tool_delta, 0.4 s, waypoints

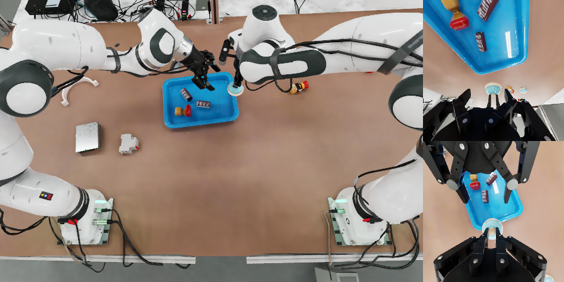R 53 856 608, -18 98 5, 24 0 97, 20. L -29 845 614, 60 79 -15, 26 -2 97, 88. Camera 1029, -5 92 38, 100 6 0

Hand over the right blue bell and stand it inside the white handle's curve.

R525497510501502500480 L507510517501502497500
